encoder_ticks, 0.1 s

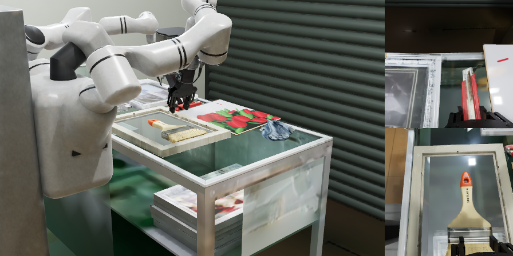R joints 90 80 -113 -63 -84 -96 151, 358 14 96, 0 31 -95, 100 0 0, 46. L joints -73 -70 129 53 101 71 152, 558 253 19, 43 1 -90, 1 -100 0, 34. Camera -479 -1073 494, 60 73 -32, 77 -63 0
3076,2958,759,1331,1097,952,3767,46,1219,1253,3516,2656,3203,2861,3775,34

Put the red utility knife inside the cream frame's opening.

3045,2929,792,1305,1101,921,3759,47,1219,1253,3516,2656,3203,2861,3775,12
